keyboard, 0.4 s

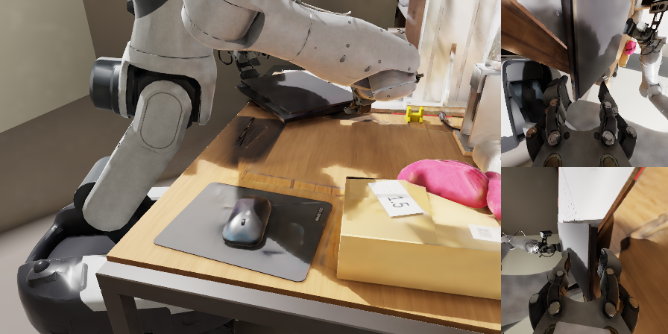R 238 266 867, 0 46 89, 22 87 -45, 52. L 1 261 1152, 43 57 -70, 24 -82 -52, 52. Camera 325, -2 46 89, 100 4 0

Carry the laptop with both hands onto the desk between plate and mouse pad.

R> x1 L> d14 r2 w14 k5 e1 l2 x1
